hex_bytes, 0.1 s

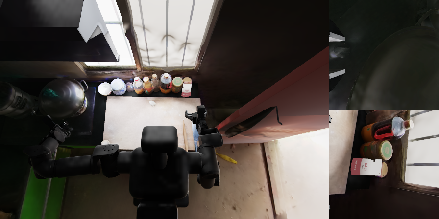R 209 1143 360, -11 58 81, 99 0 14, 107. L -752 1267 265, -38 82 42, 74 0 67, 44. Camera 1403, 0 95 30, 100 0 0

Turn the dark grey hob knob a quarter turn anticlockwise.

8008008008008008000007D87E08837ED7F5811A19
